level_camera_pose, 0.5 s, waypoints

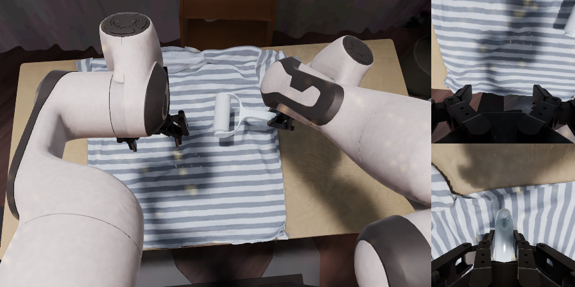R 152 875 380, -33 94 1, -5 -1 -100, 25. L -130 747 258, -1 98 -22, 99 4 13, 85. Camera 1004, 0 94 33, 100 0 0
R538719345467594501495499400025 L468687315499598478599504513085

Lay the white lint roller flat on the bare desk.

R505717334467594508477500403000 L477698333533592480549501587085
